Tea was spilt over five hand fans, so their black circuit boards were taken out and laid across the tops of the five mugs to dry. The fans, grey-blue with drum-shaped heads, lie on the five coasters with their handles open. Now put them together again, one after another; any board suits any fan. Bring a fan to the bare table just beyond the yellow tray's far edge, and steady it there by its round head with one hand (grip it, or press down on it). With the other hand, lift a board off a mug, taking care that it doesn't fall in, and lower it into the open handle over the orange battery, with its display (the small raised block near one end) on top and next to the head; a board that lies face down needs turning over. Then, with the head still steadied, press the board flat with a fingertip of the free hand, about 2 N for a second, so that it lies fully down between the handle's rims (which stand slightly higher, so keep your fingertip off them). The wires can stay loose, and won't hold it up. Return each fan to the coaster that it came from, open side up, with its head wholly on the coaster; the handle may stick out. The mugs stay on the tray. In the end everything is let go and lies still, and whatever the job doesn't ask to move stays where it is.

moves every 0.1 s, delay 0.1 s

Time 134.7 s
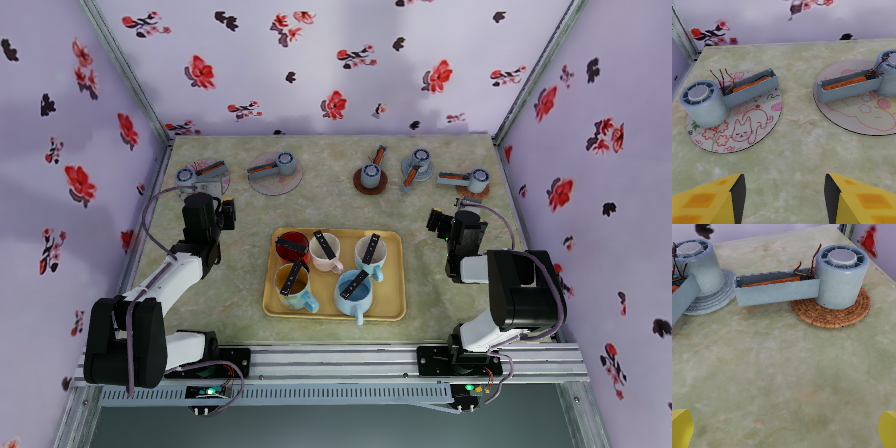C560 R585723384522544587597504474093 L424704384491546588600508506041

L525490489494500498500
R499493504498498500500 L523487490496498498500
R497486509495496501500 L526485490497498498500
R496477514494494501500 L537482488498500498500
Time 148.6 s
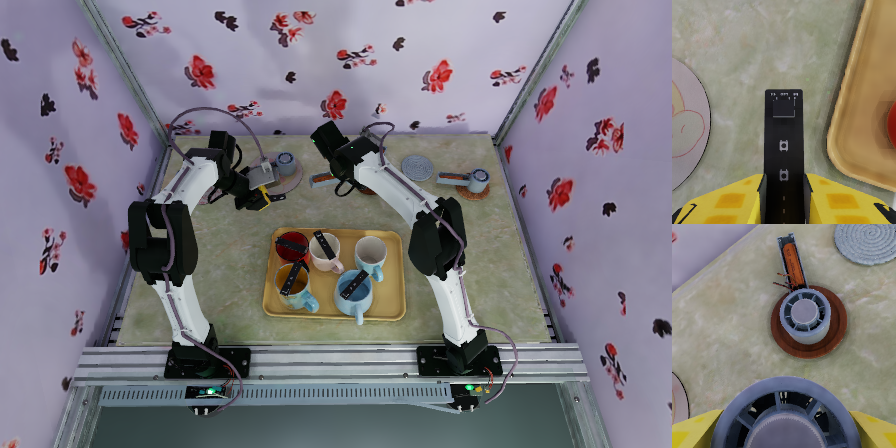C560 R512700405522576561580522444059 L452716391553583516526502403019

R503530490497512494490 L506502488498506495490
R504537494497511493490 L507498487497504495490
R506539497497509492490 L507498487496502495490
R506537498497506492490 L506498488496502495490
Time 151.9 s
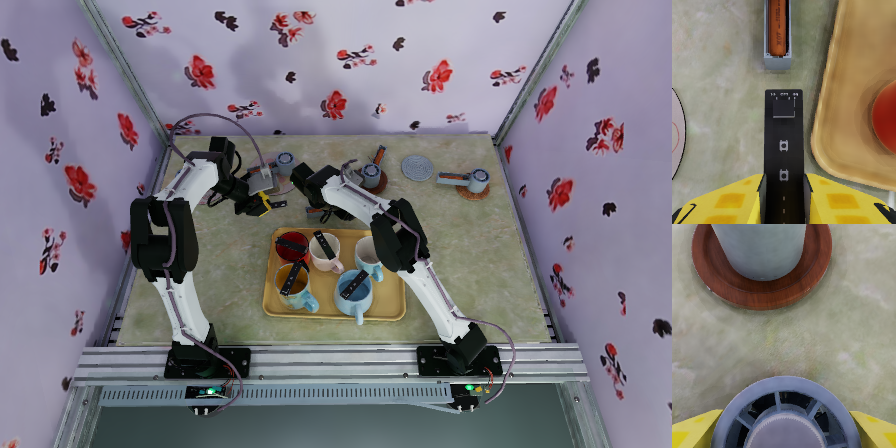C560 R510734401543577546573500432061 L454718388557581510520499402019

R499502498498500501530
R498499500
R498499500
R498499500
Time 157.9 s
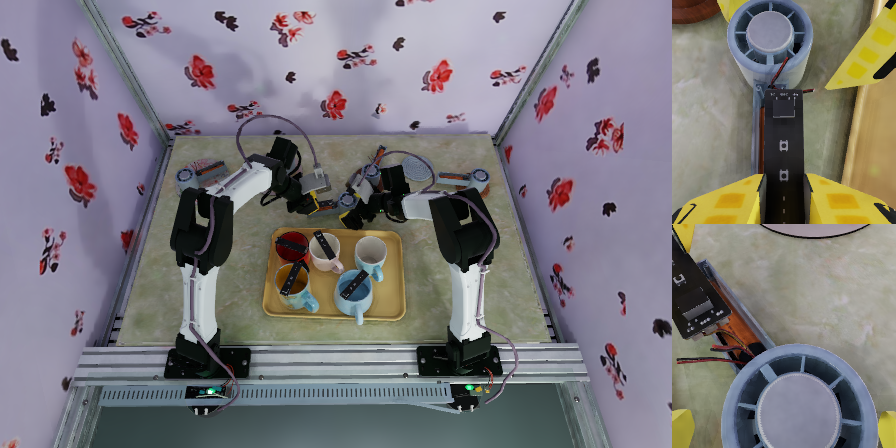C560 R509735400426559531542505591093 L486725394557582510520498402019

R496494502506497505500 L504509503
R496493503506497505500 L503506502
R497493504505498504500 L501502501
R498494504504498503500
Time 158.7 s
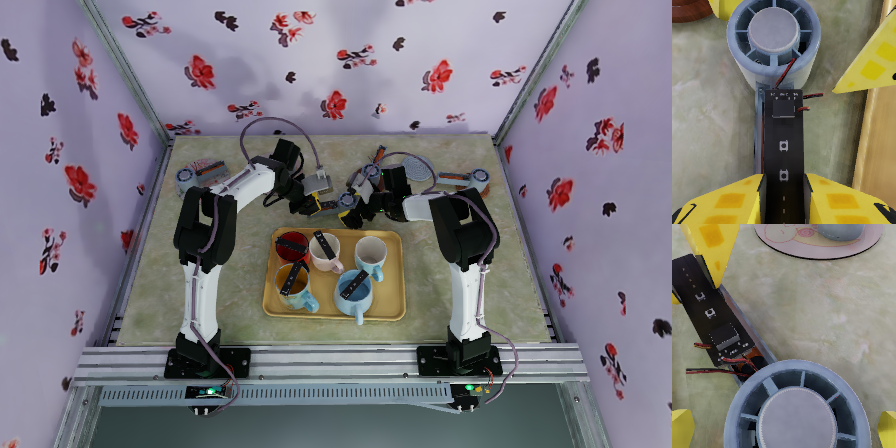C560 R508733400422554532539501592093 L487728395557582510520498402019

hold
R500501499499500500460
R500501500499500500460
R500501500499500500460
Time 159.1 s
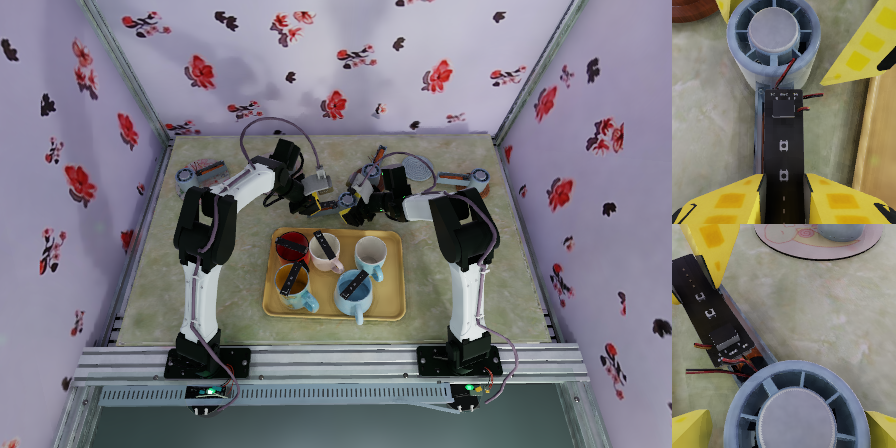C560 R508733400422553532539501592066 L487728395557582510520498402019

R500501499499500500460
R500501499499500500460
R500501499499501500460
hold
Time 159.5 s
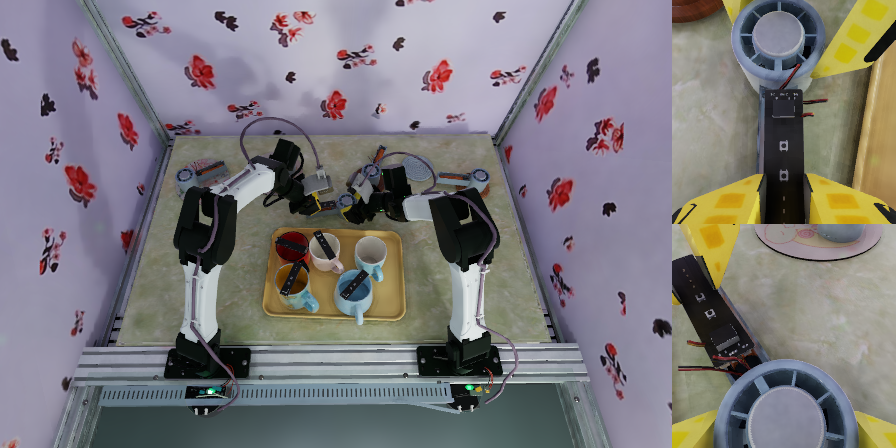C560 R508733400422553532539501592059 L487728395557582510520499402019

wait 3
L501502502500501500490
L502504503500502501490
L502506504
L502511502
L501516498497502502490
L501515497497502502490
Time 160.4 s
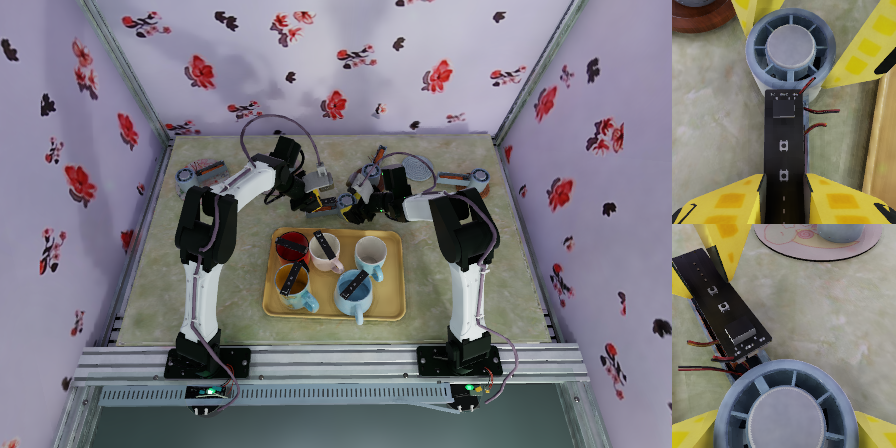C560 R508733400422553533539501592059 L488727397557581512520500402019

L501511497498502502490
L501508497
L501507497
L501507497
L501508497
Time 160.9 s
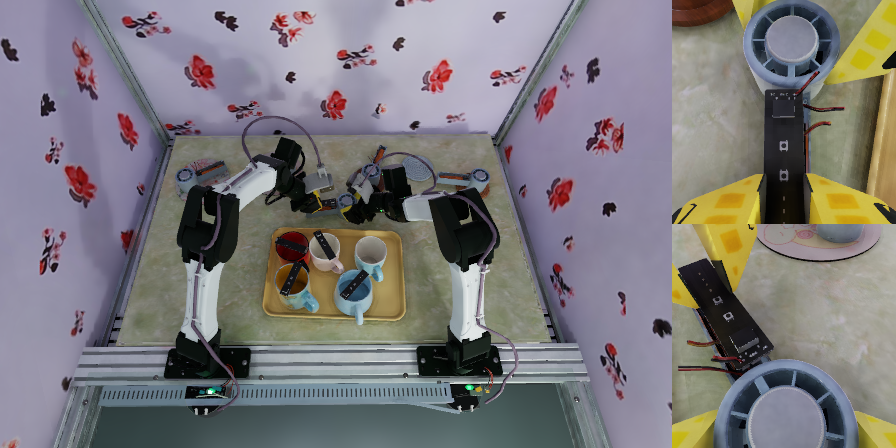C560 R508733400422553533539501592059 L488729397557582511520499402019

L500508496
L500506496
L499503496
L499501497
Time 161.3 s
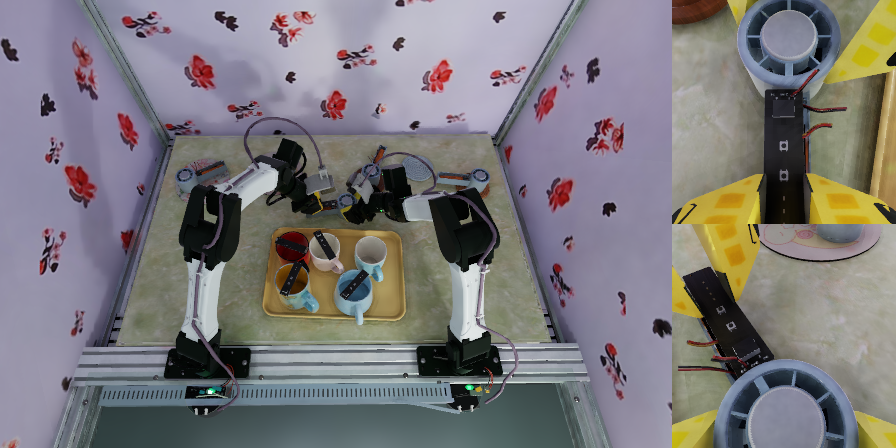C560 R508733400422553533539501592059 L488730397556582510519499402019

L499501498
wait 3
L500501499
L500503499
L500503499
L500503499
L499503498499500500514
L499504498499500500512
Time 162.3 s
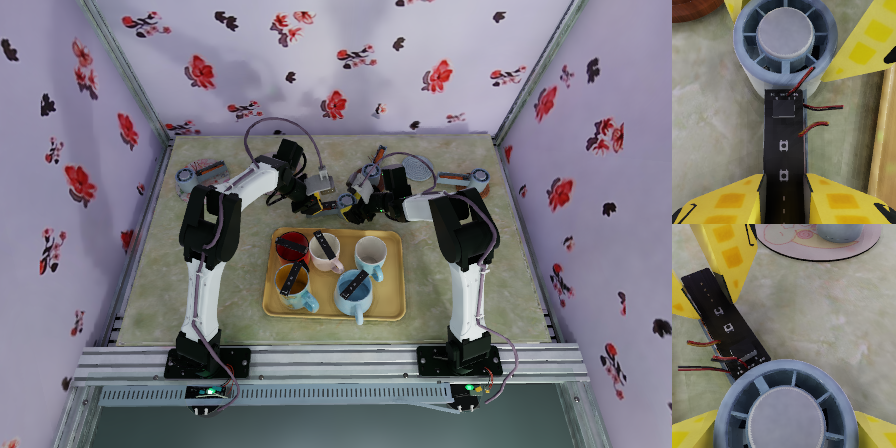C560 R508733400422553533539501592059 L488730397556582509518499402019

L499503498499500500510
L499503498
L499503498
L499503498
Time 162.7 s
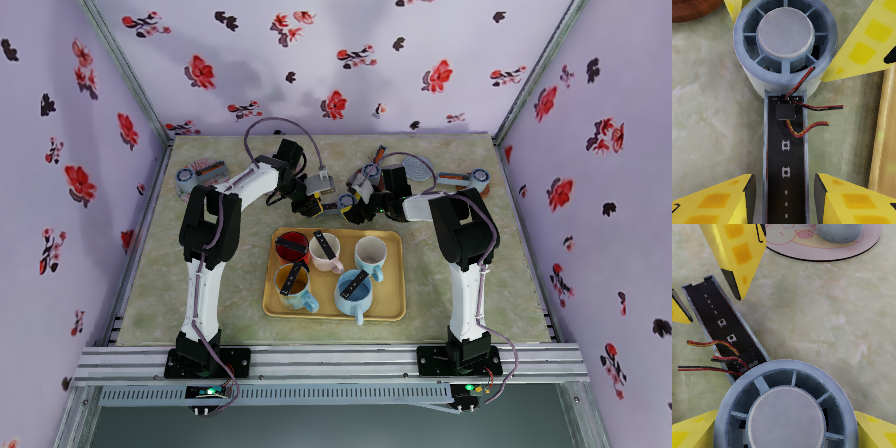C560 R508733400422553533539501592059 L488730397556582509518499402031

L499503498499500500469
L499503498499500500469
L499503498499500500489
L500503498
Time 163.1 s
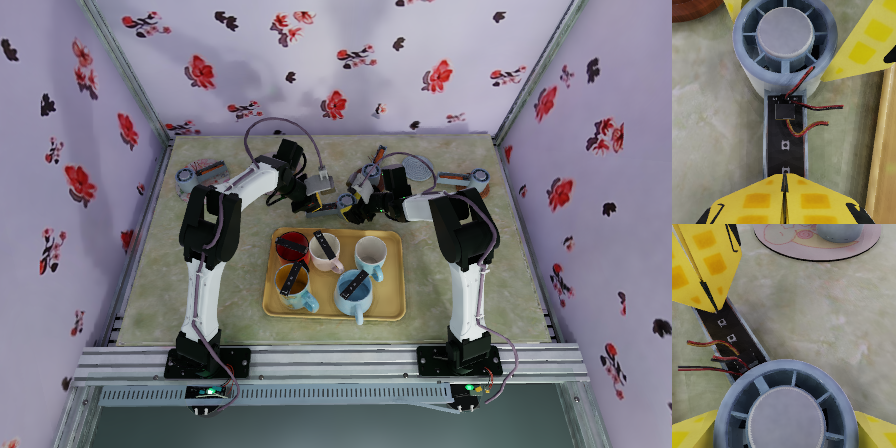C560 R508733400422553533539501592059 L488730397556582509518499402000

L500504499
L500506499499500500500
L500506500
L500505500
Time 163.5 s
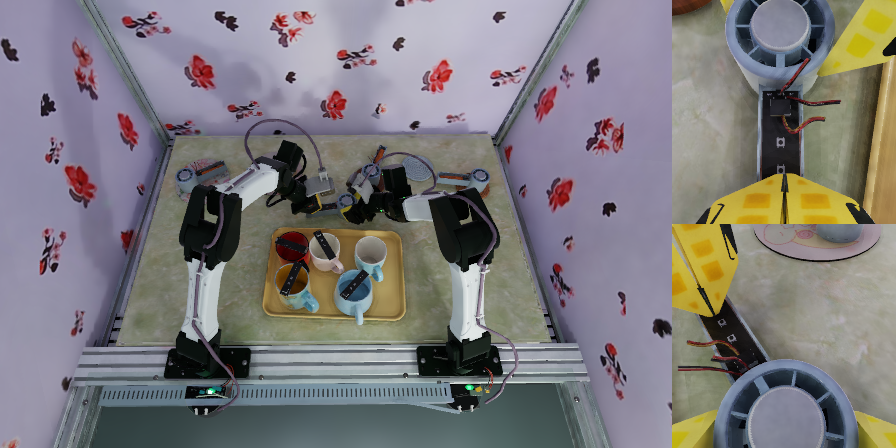C560 R508733400422553533539501592059 L488732396556583508518498402000

L500504501499500500500
L500505501
L500506500
L500507500
L500508500
L500509500498500501500
L500510500
L500500500500500500500
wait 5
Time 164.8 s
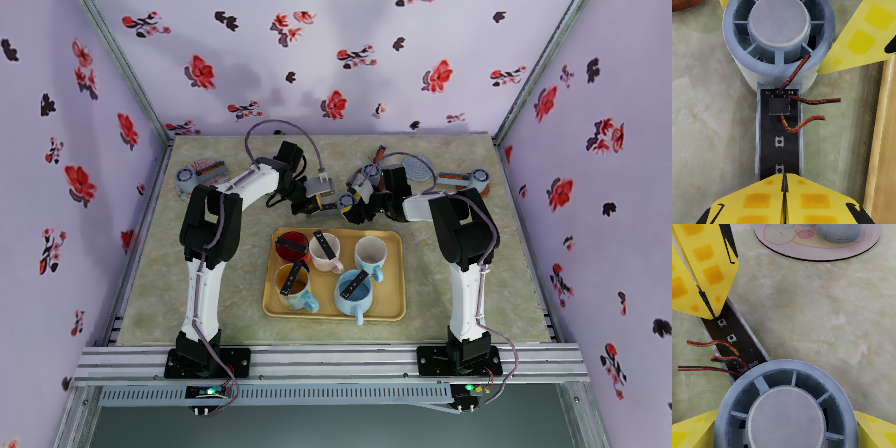C560 R508733400422553533539501592059 L488732396555583508518497402000

hold
hold
hold
hold
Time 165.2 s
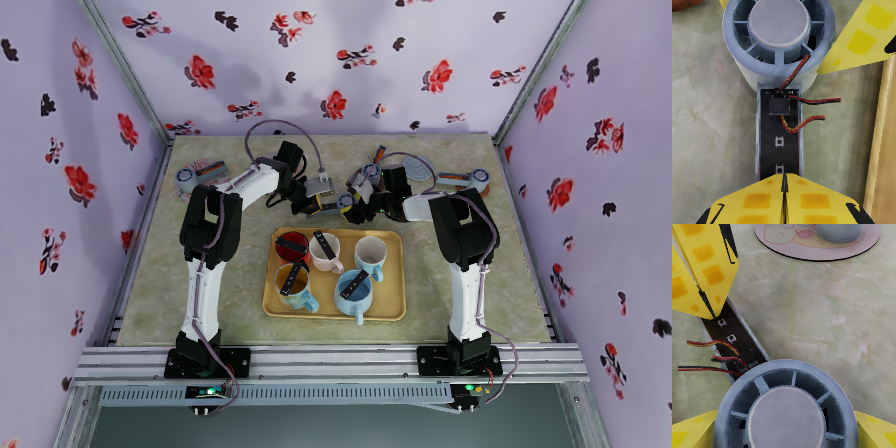C560 R508733400422553533539501592059 L488732396555583508518497402000

hold
hold
L498485500500499500500
L495471499500497500500
L493456500500496500500
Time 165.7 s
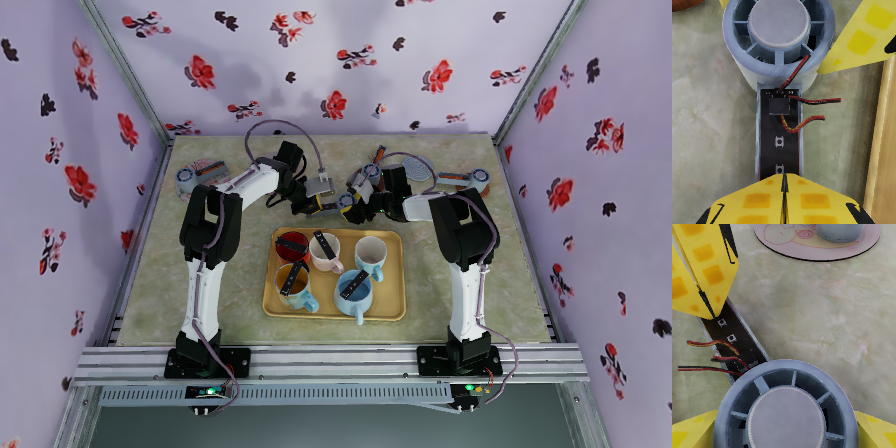C560 R508733400422553533539501592059 L488732396555583508518497402000

L493453500501496500500
L492440502503494499500
L491429504505492498500
L488422505506491498500
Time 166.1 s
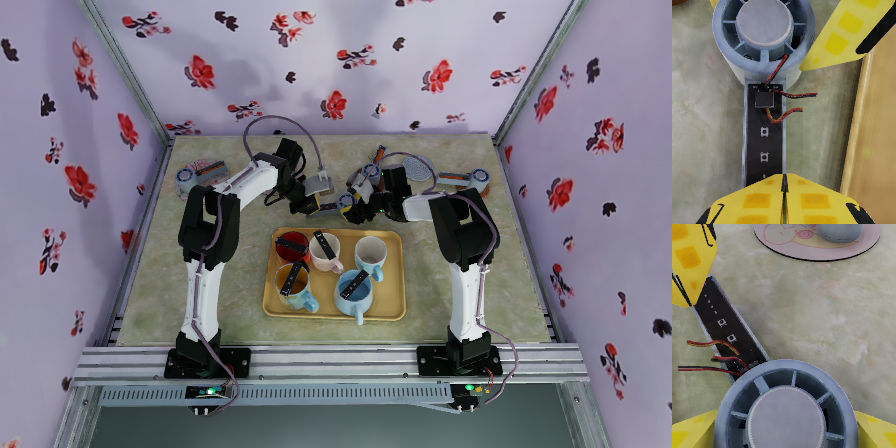C560 R508733400422553533539501592059 L487728393554584504519493402000

L487420503506487498540
L485424499505483499540
R500485500 L486437496504482499526
R500470501 L489446497504482499500
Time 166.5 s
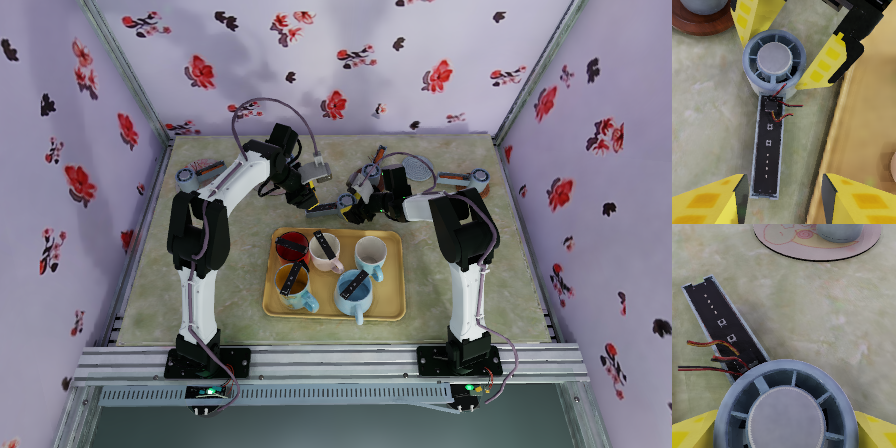C560 R508733400422553533540501592059 L485712393554584511527495404039

R500456501501500500490 L492455496504483499500
R498454503504499501490 L493466496503486500500
R494441509509500504490 L495472493502486500500
R491426515514501506490 L499474492503486499500
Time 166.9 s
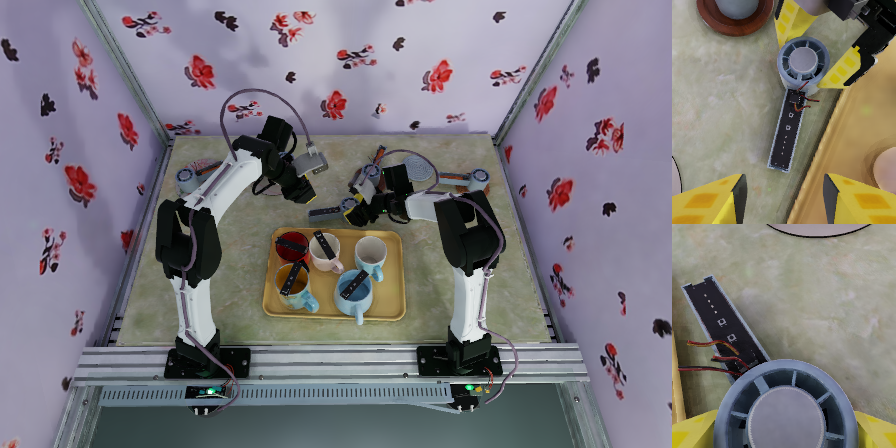C560 R511732396426561529543509590059 L483704392551584518540496408040

R489428519517500508490 L500476493504489499500
R488419521519500509490 L501471496506488498500
R487430520519499509490 L500470503508490498500
R486435519518498508490 L500471504508491497500
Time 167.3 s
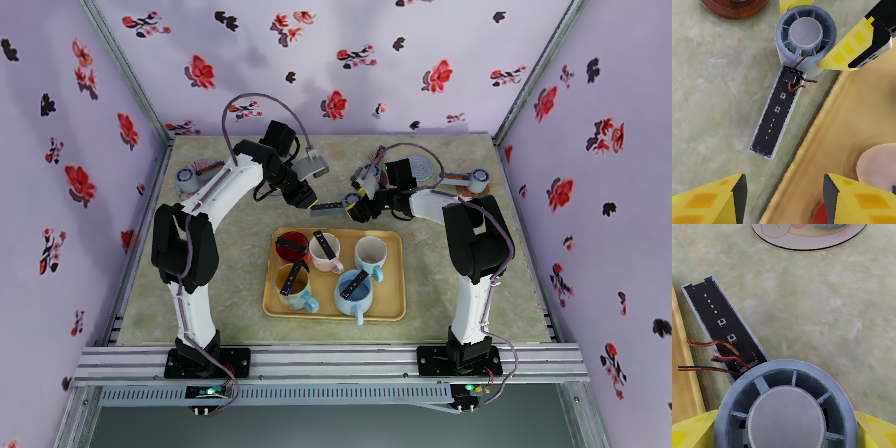C560 R512725396428561532547509588059 L483704388548586518547493412040

R488425521519501508490 L502471503509490497500
R487430520519500508490 L502473503509491497500
R486432521520499509490 L503472504510493497500
R487423522521501509490 L503471505510491496500
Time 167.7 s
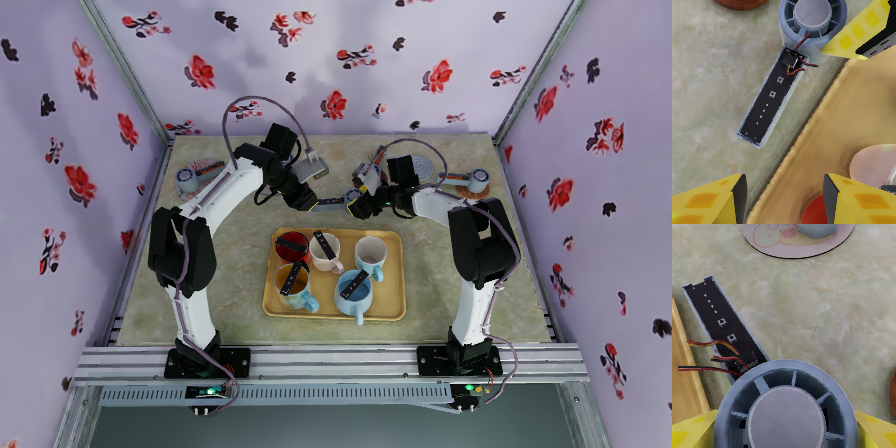C560 R513720396430562536551509585059 L483704386546587520552492415040

R486428522520500509490 L502472506510492496500
R486431521520499509490 L502472506510493496500
R487420522522501509490 L504470505510491496500
R487426520521500509490 L503471506510492497500
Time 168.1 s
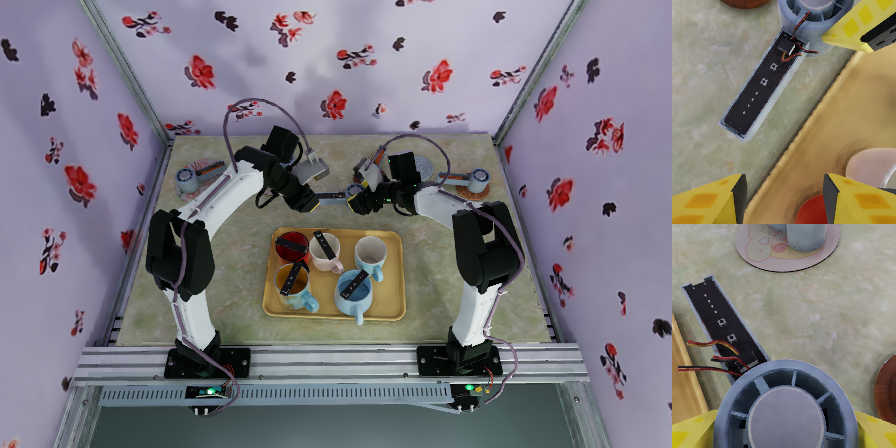C560 R514716397431561540555508583059 L483704385544587522556493417040

R486429519521498508490 L503471506510493497500
R485434519521497508490 L502471508510494496500
R492428524520504508490 L502471503510489496500
R492430523520504508490 L502471503510490496500
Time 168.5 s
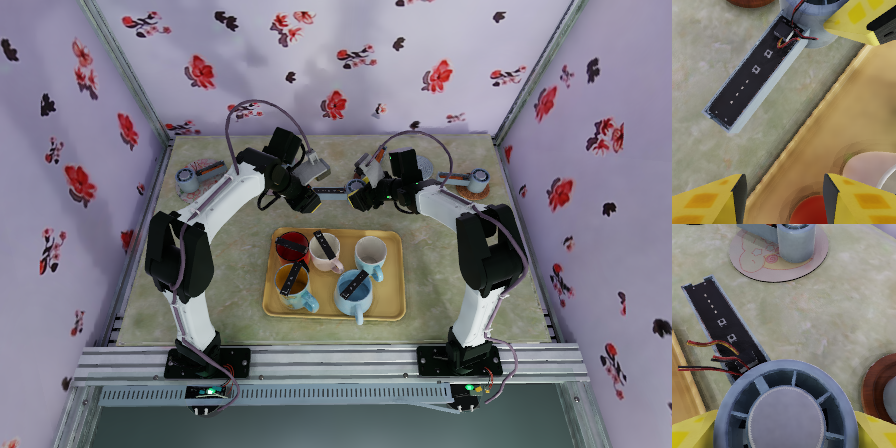C560 R514712398433560543558506581059 L483704384543587524559493420040

R491430522520502509490 L503470504511492496500
R496421526521507509490 L504469505511488496500
R494425525521505509490 L503471506511489496500
R492427523521503508490 L502472505510491496500
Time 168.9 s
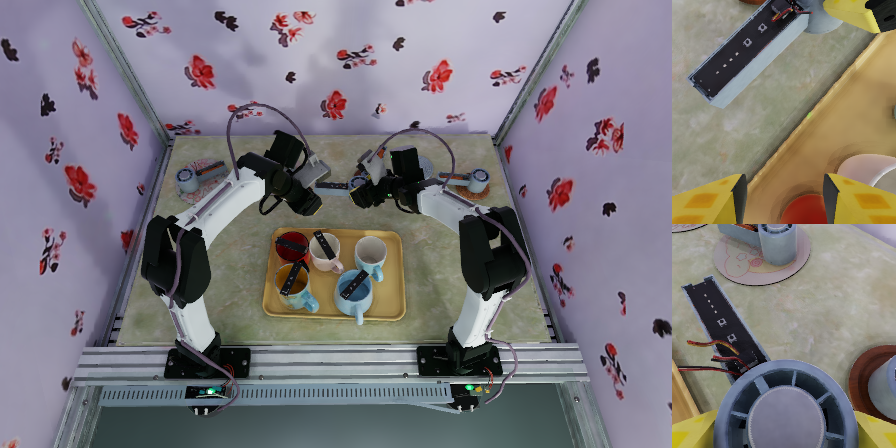C560 R516710400437561549565506576059 L484704382540587527564494423040

R489431521521500508490 L502470509511493495500
R497432526520506508490 L502471506511489496500
R505430532519513508490 L504471500511484496500
R503429530520511508490 L504470500511486496500
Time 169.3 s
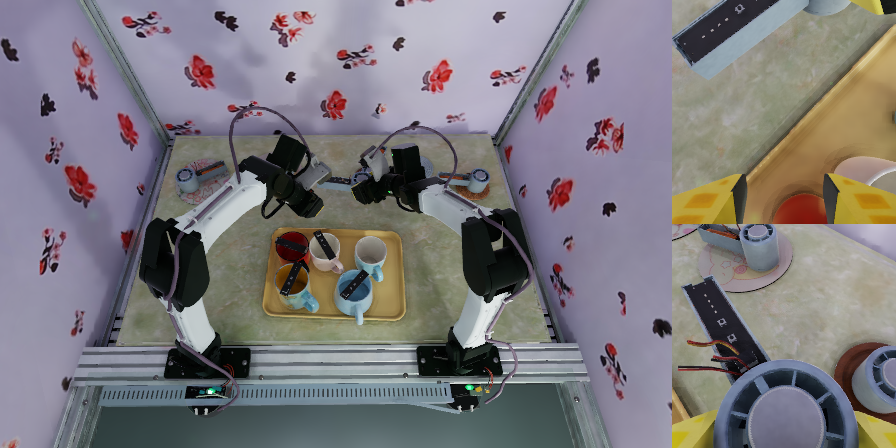C560 R518708402441561554571506571059 L484704381538588529568495427040

R499430527521507508490 L503469505511489495500
R494431523521502508490 L500469512511491495500
R491432522522499508490 L499472513510493495500
R499433528521506508490 L501472506510488495500
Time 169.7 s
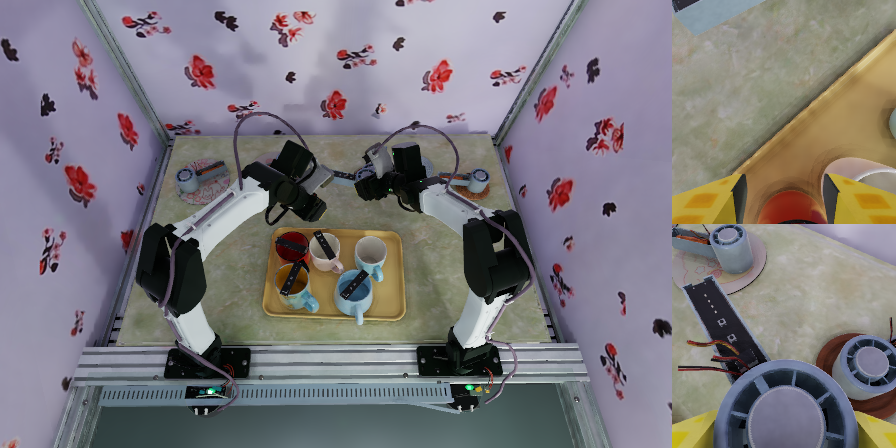C560 R521707403447562559577506563059 L485703378535588532573496432040

R499433527521505508490 L502472506510489495500
R507438532520512508490 L504474500510486496500
R513447535519518508490 L505478496508483496500
R520454540518523508490 L505483492507480497500
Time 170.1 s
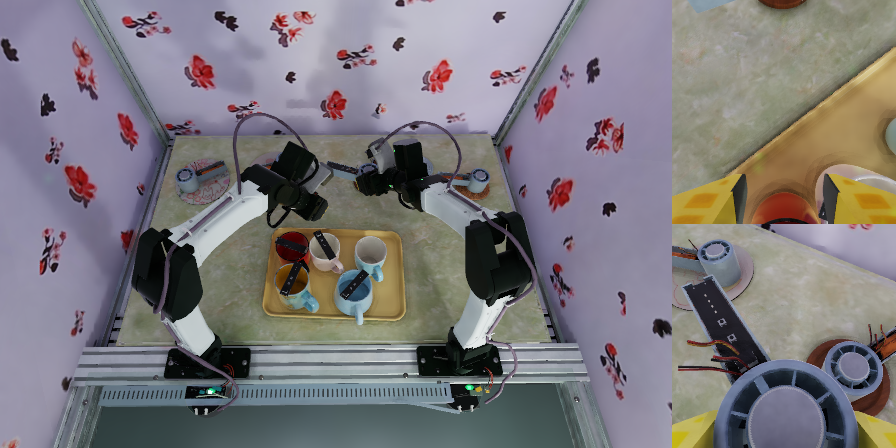C560 R523704406452560564582505557059 L486700377533586538578497438040

R524460543518526508490 L504484492507477497500
R526467544517527508490 L503484493507476497500
R529470545517529508490 L501484494508475497500
R531474546515529507490 L500483493507474497500
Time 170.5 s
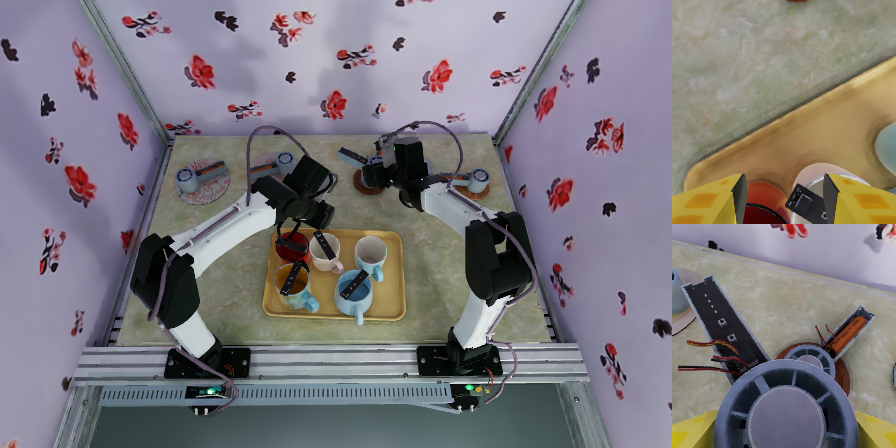C560 R530702411468557575593505536059 L489701372525586544587499451040

R532477547514530507490 L498485492507474497500
R532476547515530507490 L497487490506474498500
R532471547516530507490 L495490488505474499500
R532469546517530507490 L494492487504473499500
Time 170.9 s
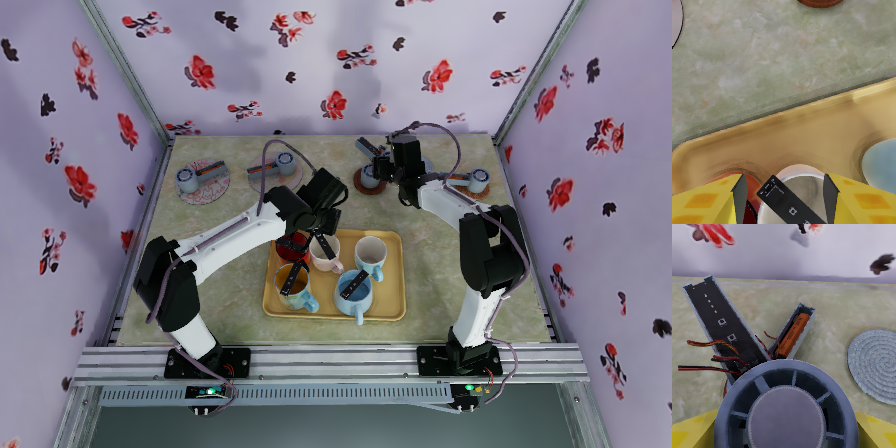C560 R539705418490557581599506509059 L492700368517585551595499469040

R533468546517531506490 L494491488504473500500
R534469544516531506490 L495490489504473500500
R535473541514531505490 L497488491504474501500
R537477538512531505490 L497489490504474501500
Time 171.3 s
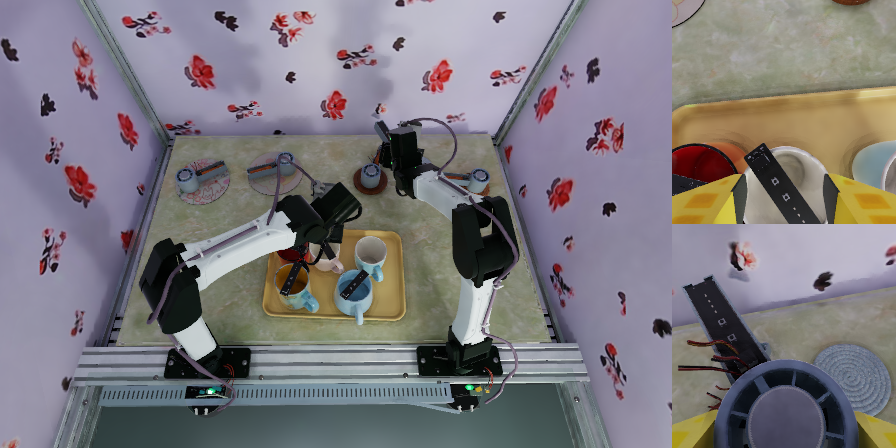C560 R547702427511552585598509481059 L493700362506584553599499490040

R538481535511531504490 L496489489504474502500
R539484533511531504490 L494490488504474502500
R539490531510532503490 L494491488504474503500
R539494530509532502490 L492493488503474504500
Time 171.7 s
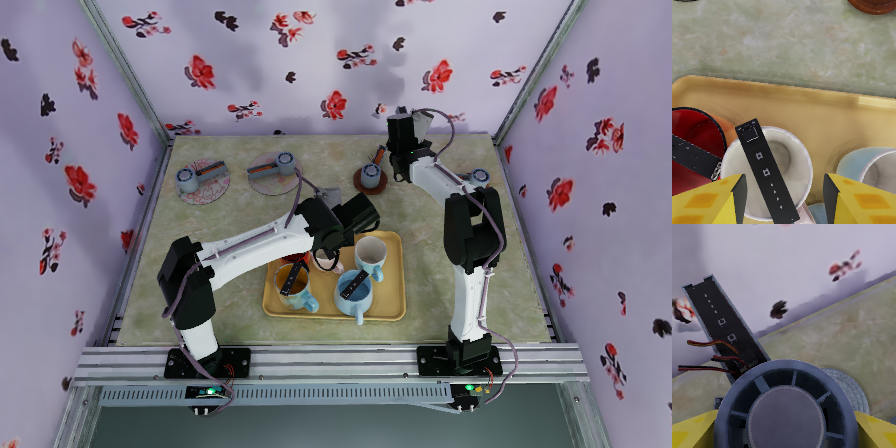C560 R556700435533549581589513455059 L496699357496584554599498511040

R532509523505526500490 L491497491503477504500
R526524516500520498490 L489500493503479504500
R520533510497515497490 L487500495504481505500
R514525509499511497490 L489496498504486504500
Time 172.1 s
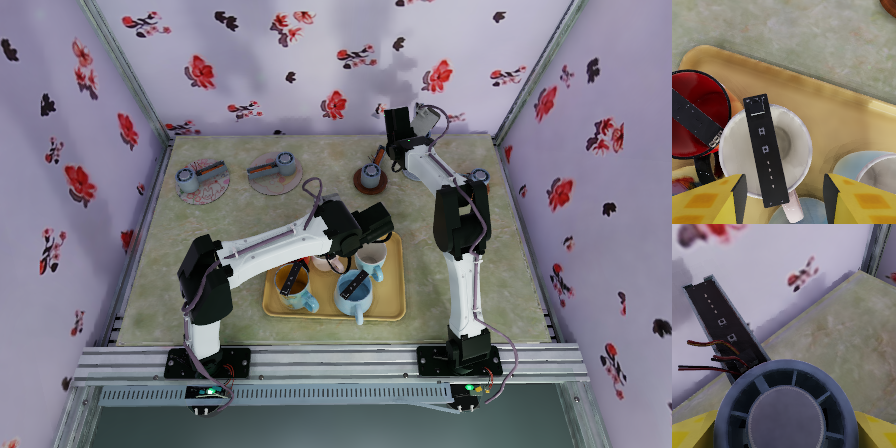C560 R563705441550550571576513437059 L496701354485584551595499531040

R511519508500508497490 L491497499504489504500
R509511509501506497490 L491498500504491504500
R508508512503505497490 L492499501504492505500
R507508512503504497490 L493499501504493505500
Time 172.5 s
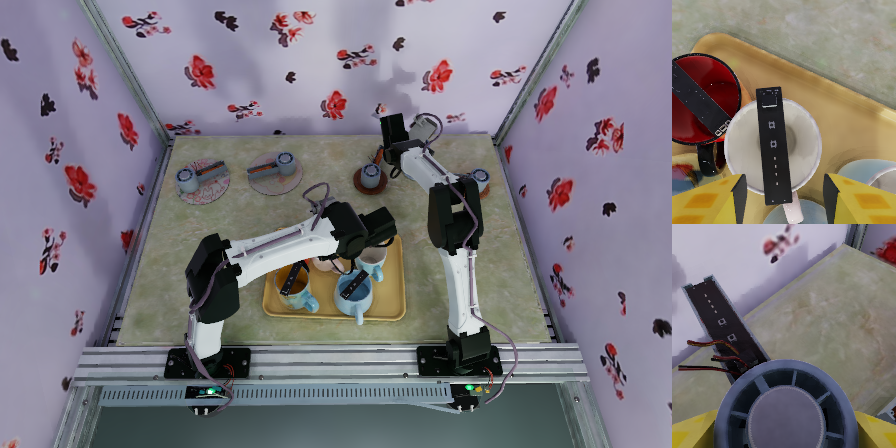C560 R564715440555554564573507432059 L496703353480584550592498540040

R507509511502504497490 L494498501503494505500
R507507511503504497490 L494495502503495505500
R507505512503504497490 L494495502503495505500
R507503512504504497490 L493495501503496505500
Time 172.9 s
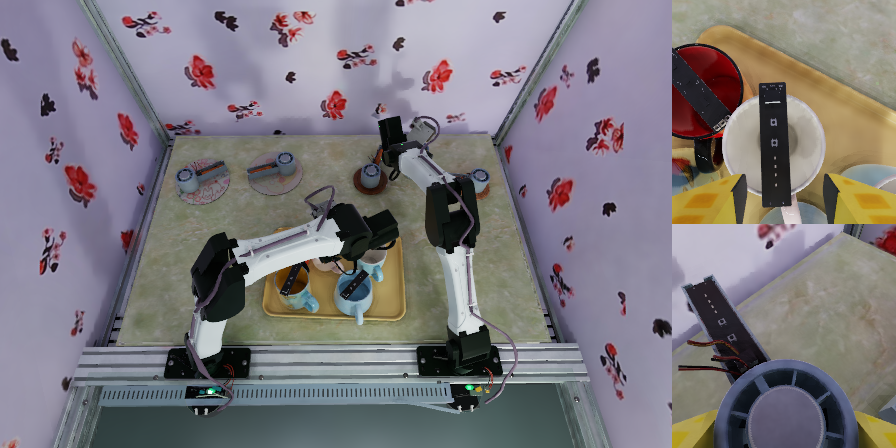C560 R564719440556556562572504431059 L496704353477584549589498545040

R506503512504503497490 L492496501503496505500
R507504511504503497490 L492496501503496505500
R507502511504503497490 L493496501503497506500
R506500511504503497490 L493495501503498506500
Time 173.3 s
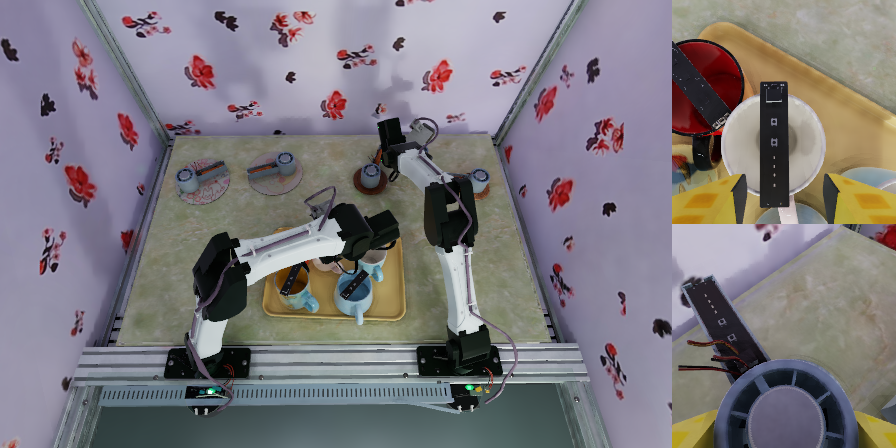C560 R564721440556556561572503431059 L496705353476584548588497548040

R506499511505503497490 L493494501503499506500
R506496511505503498490 L493492501503499506500
R506495512506503498490 L493492502503499506500
R506496512505503498490 L493494501502499505500
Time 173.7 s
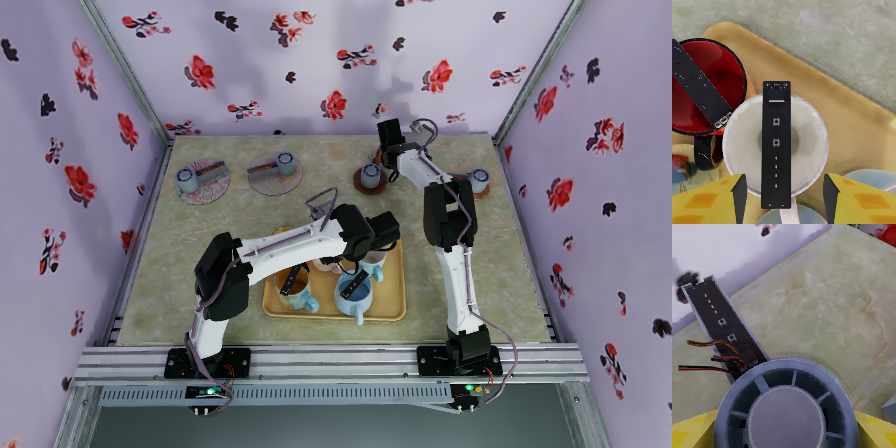C560 R564722440556557560572502431059 L496705353475584549587498549040

R506496510505503498490 L494497501501500504500
R505496507504502498490 L496498500
R504496505503501499490
R501496505503500500490
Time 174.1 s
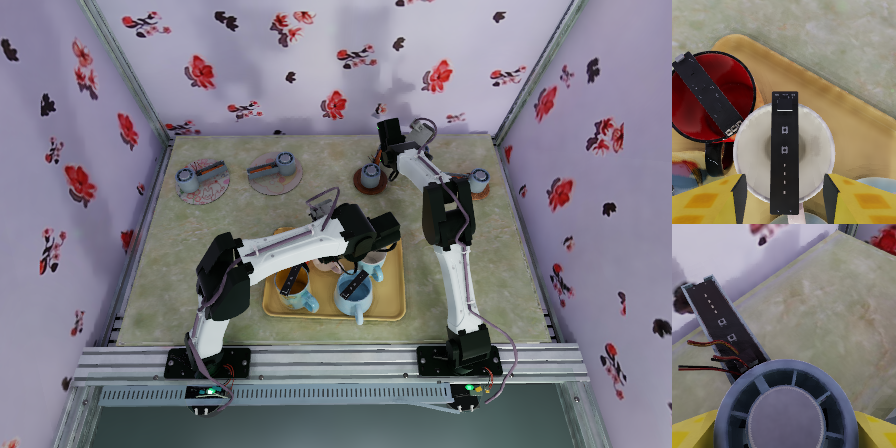C560 R566722441559554560570502429059 L494704353471582550587501549040

R499497504
R498498502
R498500501
hold
